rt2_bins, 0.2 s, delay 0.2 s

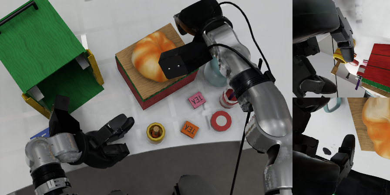R 424 -129 120, -16 -6 -99, 89 43 -17, 63, tips -12 50 131, -10 123 130, -47 46 60. L 284 57 100, 31 -92 24, -2 24 97, 45, tips 0 -58 129, -1 -112 136, -43 -44 60. Camera 124 45 951, 23 -5 -97, -20 -98 0

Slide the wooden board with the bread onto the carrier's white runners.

0 128 128 128 128 128 128 98 128 128 128 128 128 128 128 128 128 128 128 128 128 128 128 142 128 128 128 128 128 128 128 128 128
